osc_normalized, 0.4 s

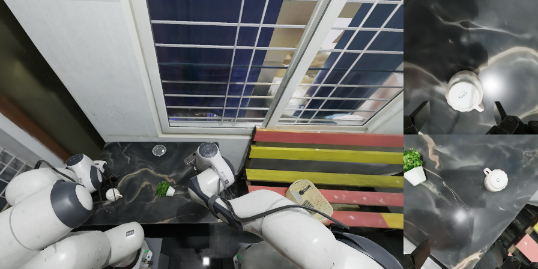R 337 -34 249, 16 2 -99, 69 -72 10, 88. L 295 527 102, 1 -1 -100, 71 -71 1, 88. Camera -47 -20 1081, 64 0 -77, 4 -100 3

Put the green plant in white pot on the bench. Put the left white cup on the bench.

[-0.002, 0.274, -0.102, -0.054, 0.064, 0.160, -1.00, -0.005, -0.001, -0.009, -0.009, 0.009, 0.001, -1.00]
